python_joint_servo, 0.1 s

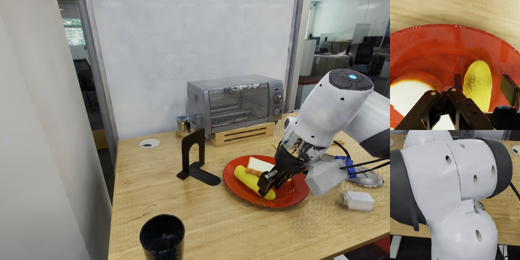R joints -33 15 33 -144 -77 169 86, 495 73 38, 34 -5 -94, 22 97 3, 55. Camera 306 533 433, 66 -63 -41, -70 -72 -3
arm.servo_j([-0.571, 0.255, 0.580, -2.510, -1.345, 2.955, 1.494])
arm.gripper.move(0.055)

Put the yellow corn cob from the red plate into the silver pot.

arm.servo_j([-0.558, 0.301, 0.575, -2.460, -1.341, 2.910, 1.457])
